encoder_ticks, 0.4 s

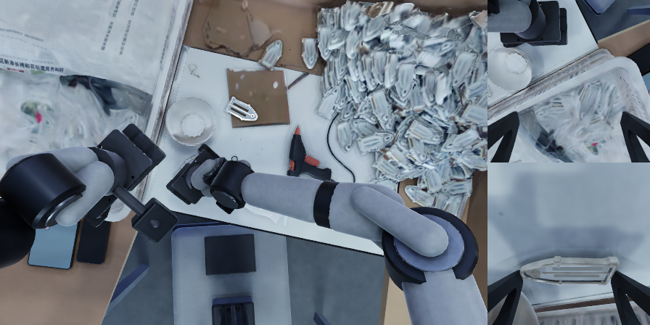R joints -66 11 -98 -83 -86 -26 -25, 386 85 17, 28 29 -91, -72 69 -1, 78. L joints -45 78 -35 -142 -10 3 -89, 360 157 263, 2 -2 -100, -69 73 -3, 89. Camera 322 9 769, 10 -6 -99, -6 -100 6
1300,2173,934,1108,1072,1756,1763,78,1539,2941,1649,435,1938,2077,1040,89

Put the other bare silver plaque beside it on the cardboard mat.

1290,2199,935,1073,1105,1771,1728,65,1539,2941,1649,435,1938,2077,1040,89
